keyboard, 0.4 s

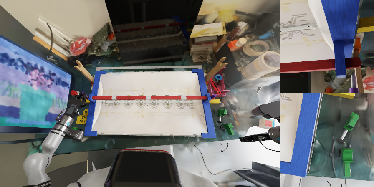R 454 598 -8, 2 100 -8, 98 -1 18, 36. L -350 573 213, 18 31 93, -98 -4 21, 13. Camera 750, -6 94 35, 100 6 0

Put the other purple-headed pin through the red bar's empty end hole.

L> d1 f9 k1 l1 x13
